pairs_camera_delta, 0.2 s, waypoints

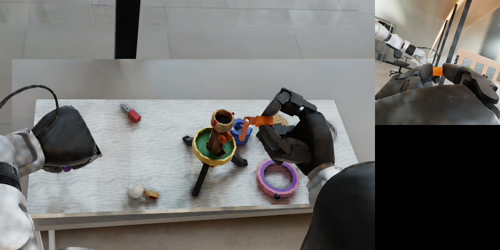R 107 -4 706, -87 -23 -44, 7 -94 34, 11, tips -18 90 121, -16 109 113, -53 60 56. L -198 62 791, -27 33 91, 91 -21 35, 11, tips 1 73 125, 0 91 128, 42 40 58. Camera 780, 14 -61 -78

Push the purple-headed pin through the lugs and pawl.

R: position x=+0 y=+10 z=+3 rotation rx=+9.2 ry=+7.9 rz=+1.0 grip=-11 thumb thumb_x=+0 thumb_y=+0 thumb_z=+0 index index_x=+0 index_y=+0 index_z=+0 middle middle_x=+0 middle_y=+0 middle_z=+0 | L: position x=+0 y=+0 z=+0 grip=-11 index index_x=+0 index_y=+0 index_z=+0
